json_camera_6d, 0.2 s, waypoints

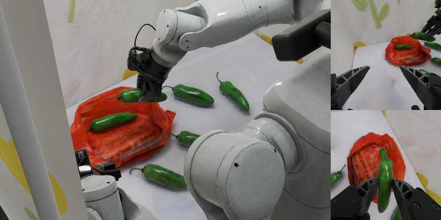R -62 -43 1310, -41 56 72, -14 -82 55, 32. L -193 141 1113, -30 -14 94, 93 -24 26, 79. Camera 1035, 0 -70 -71
{"right": {"position": [-0.062, -0.043, 1.310], "rotation": [-0.899, -0.124, -0.419, -0.145, -0.820, 0.554], "gripper": 0.032}, "left": {"position": [-0.193, 0.141, 1.113], "rotation": [-0.192, -0.960, -0.202, 0.934, -0.242, 0.263], "gripper": 0.079}}

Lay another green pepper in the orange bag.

{"right": {"position": [-0.123, -0.013, 1.300], "rotation": [-0.834, 0.122, -0.538, -0.385, -0.828, 0.408], "gripper": 0.020}, "left": {"position": [-0.193, 0.141, 1.113], "rotation": [-0.192, -0.960, -0.202, 0.934, -0.242, 0.263], "gripper": 0.079}}
